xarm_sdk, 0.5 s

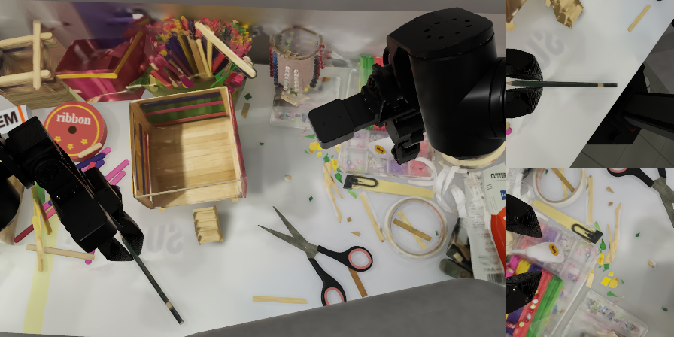R 450 -162 77, 5 -11 -99, 91 42 0, 45. L 257 233 17, -39 -33 -86, -65 76 0, 7. Camera 153 36 897, 28 2 -96, 6 -100 0
right.set_servo_cartesian([450.5, -161.7, 76.7, -179.9, 6.7, 114.8])
right.set_gripper_position(415)
left.set_servo_cartesian([257.4, 233.4, 17.3, -179.7, -30.8, -139.8])
left.set_gripper_position(63)

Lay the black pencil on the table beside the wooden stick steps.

right.set_servo_cartesian([446.9, -162.0, 50.2, -179.7, 7.2, 113.2])
right.set_gripper_position(424)
left.set_servo_cartesian([257.0, 233.6, 17.0, -179.8, -30.8, -139.7])
left.set_gripper_position(203)
